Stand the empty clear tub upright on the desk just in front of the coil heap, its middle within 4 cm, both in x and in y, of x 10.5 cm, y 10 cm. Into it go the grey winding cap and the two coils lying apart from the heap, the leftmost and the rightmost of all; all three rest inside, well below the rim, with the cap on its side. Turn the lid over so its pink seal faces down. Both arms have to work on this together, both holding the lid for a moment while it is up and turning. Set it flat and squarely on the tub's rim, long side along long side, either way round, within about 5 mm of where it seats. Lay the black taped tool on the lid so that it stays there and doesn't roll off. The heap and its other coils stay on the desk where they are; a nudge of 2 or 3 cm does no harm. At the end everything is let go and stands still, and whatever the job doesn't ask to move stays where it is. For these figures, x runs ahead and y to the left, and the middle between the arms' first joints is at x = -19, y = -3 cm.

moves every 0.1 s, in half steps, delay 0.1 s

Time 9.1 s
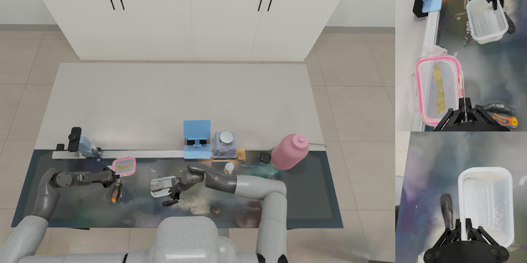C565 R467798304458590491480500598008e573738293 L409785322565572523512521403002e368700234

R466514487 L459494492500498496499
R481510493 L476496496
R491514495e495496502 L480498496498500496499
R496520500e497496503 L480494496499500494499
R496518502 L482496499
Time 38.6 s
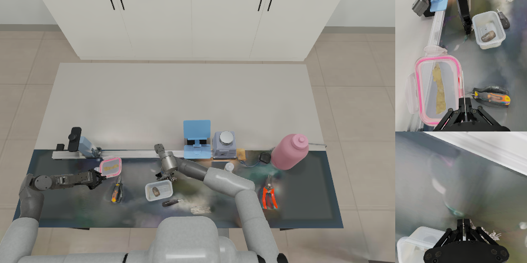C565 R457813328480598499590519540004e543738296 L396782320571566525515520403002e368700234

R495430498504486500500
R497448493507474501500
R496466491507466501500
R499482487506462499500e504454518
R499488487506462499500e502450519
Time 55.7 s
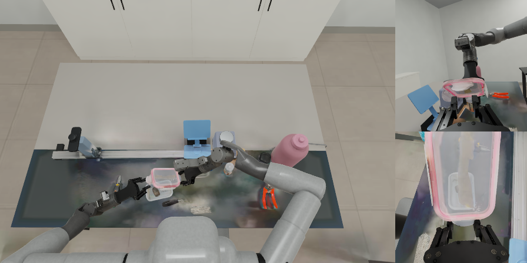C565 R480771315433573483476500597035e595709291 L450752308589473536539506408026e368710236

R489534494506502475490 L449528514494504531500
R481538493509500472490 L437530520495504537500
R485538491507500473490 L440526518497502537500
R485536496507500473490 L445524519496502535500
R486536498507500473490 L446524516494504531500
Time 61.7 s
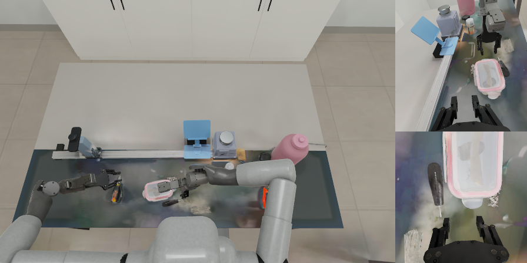C565 R480803308466594501478491597047e573704302 L417768318587541529523518404026e371688239

R508496459503500530483
R507500473499500518489
R507500477498500514500
R502498479501500517500
R505502478500500515500
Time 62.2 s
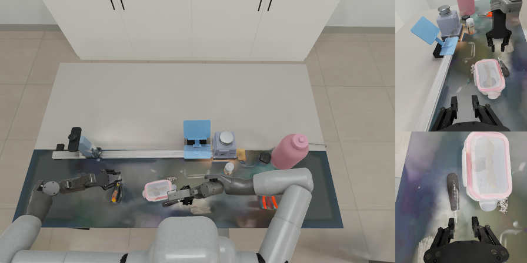C565 R481801300446584502480484597031e588709295 L417768318587541529523518404026e371688239

R501506484501498511500
R498510490502500508500
R496508491501500506500
R497510493
R496512500
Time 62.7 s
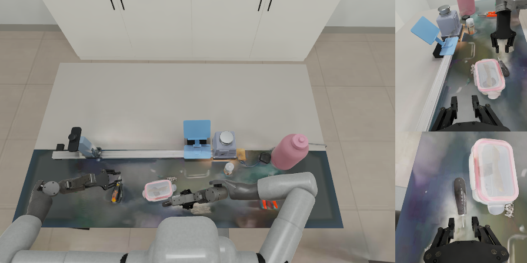C565 R480803297439579502481482596031e592712293 L417768318587541529523518404026e371688239

R496510502
R499504503
hold
hold
hold
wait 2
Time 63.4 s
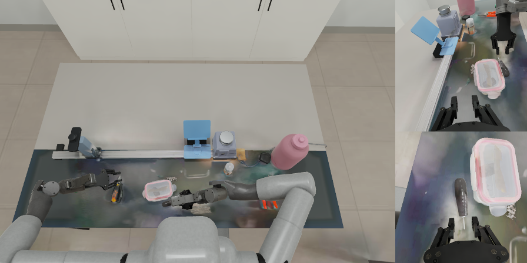C565 R479804297439579502481482596031e591713293 L417768318587541529523518404026e371688239

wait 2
R492510502500502500500
R485520500
R488516499
R489514501
R487514501
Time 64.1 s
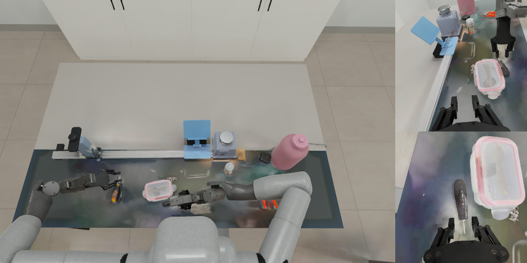C565 R477807297439579503481482597031e589715294 L417768318587541529523518404026e371688239

R488512499498502501500
R491510500
R489510501
R489508501
R489508501
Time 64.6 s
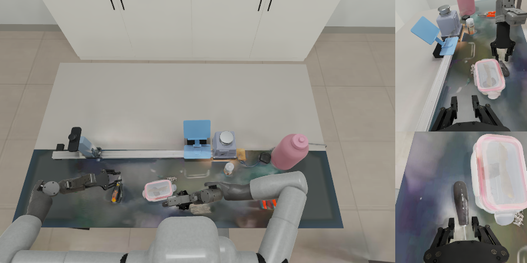C565 R475810297439579503482483597031e586718295 L417768318587541529523518404026e371688239

R489508501
R494504501501500502470
R496500502501500502470
R500500500500500500483
R500500500500500500483
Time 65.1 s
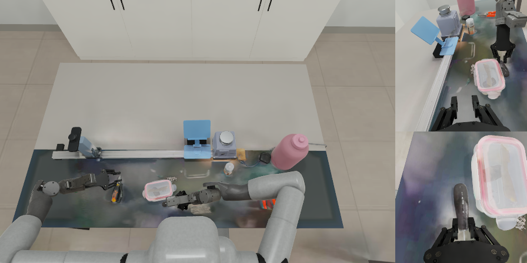C565 R473811297438579503482482597018e585719296 L417768318587541529523518404026e371688239

R500500500500500500483
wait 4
R508482494
R518464487
R514434492
R503414497
R495416502
R493428503e516480493
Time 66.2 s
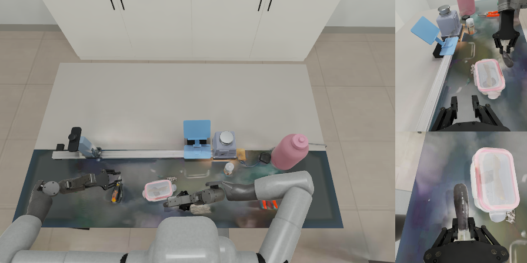C565 R476799295439579502482483597018e590713294 L417768318587541529523518404026e371688239

R495458504e510494493
R496482502
hold
hold
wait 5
R485500516
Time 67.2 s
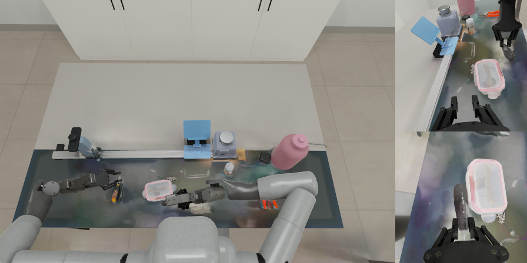C565 R475791295438579503482482597018e591711294 L417768318587541529523518404026e371688239

R469502529
R460502538
R458502537
R461502535
R462502533
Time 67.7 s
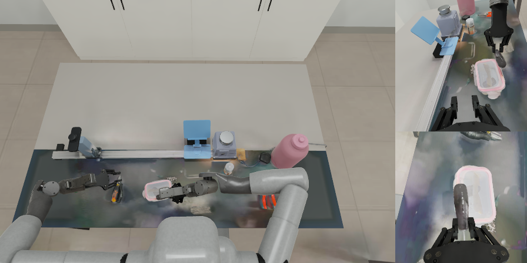C565 R468792303439579503482482597018e584711297 L417768318587541529523518404026e371688239

R465502529
R470500525
R482500515
R483506512e488514503
R483510512e486516502
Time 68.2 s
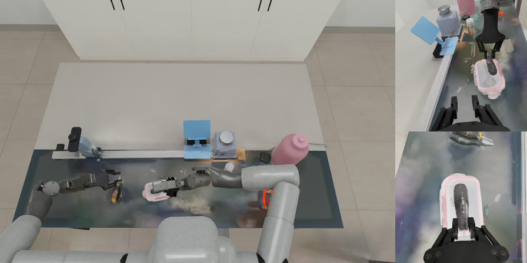C565 R461792309439579503482482597018e577712300 L417768318587541529523518404026e371688239

R487510510
R492510506
R495514502
R497518499
R499514498
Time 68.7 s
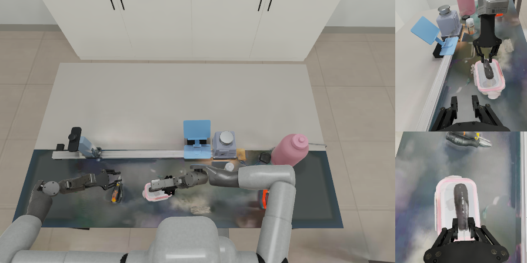C565 R459794311438579503482482597018e575714301 L417768318587541529523518404026e371688239

R499512498
R498514501
R499512498
R499508498
R499504498
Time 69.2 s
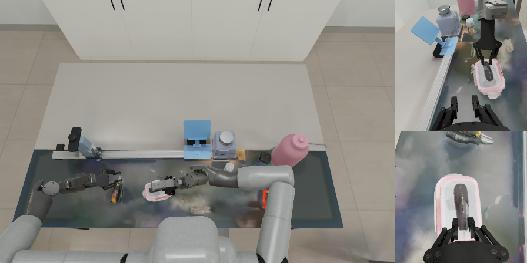C565 R459796311438579503482482597018e575715301 L417768318587541529523518404026e371688239

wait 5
R500502500500502500521
R500502500500502500521
R499500498500500500517
hold
hold
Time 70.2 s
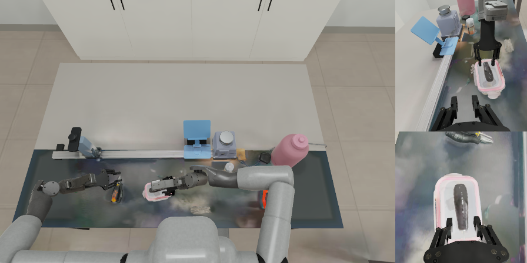C565 R459797311438579504483482597038e575715300 L417768318587541529523518404026e371688239

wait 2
R509480500
R518460501
R538436507
R554424504
R552434507
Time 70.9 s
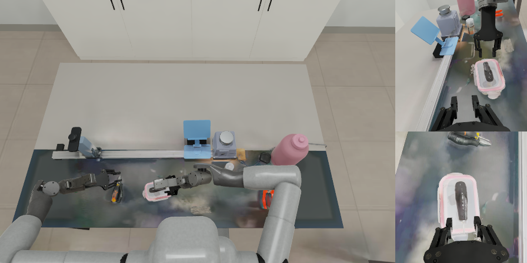C565 R464788311438579503482483597038e580711299 L417768318587541529523518404026e371688239

R544448504
R526472504
R509490505e511504495
Re504510498
hold
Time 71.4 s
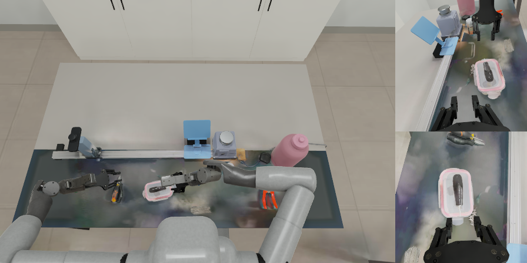C565 R471779311438579504482482597038e588705295 L417768318587541529523518404026e371688239

hold
hold
hold
hold
hold
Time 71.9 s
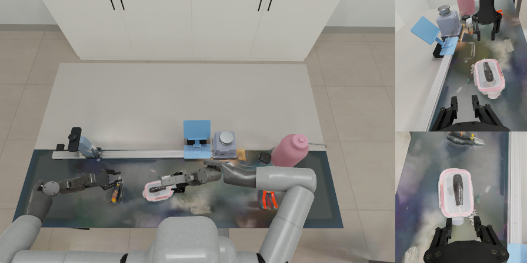C565 R471779311438579504483482597038e589706295 L417768318587541529523518404026e371688239

hold
hold
hold
hold
hold
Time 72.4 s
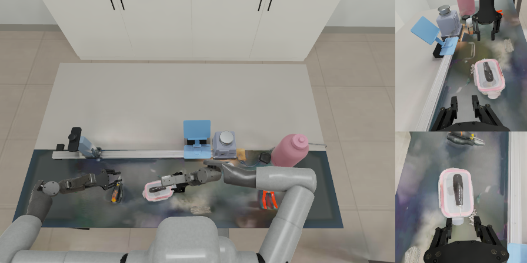C565 R471780311438579504483482597038e589706295 L417768318587541529523518404026e371688239

hold
hold
hold
hold
hold
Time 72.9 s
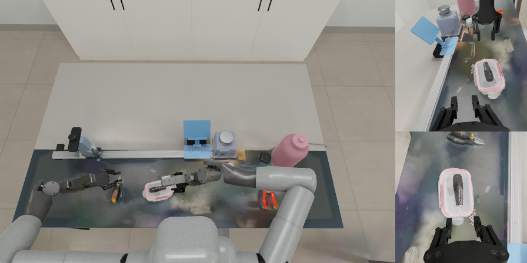C565 R471780311438579504483482597038e589706295 L417768318587541529523518404026e371688239

done
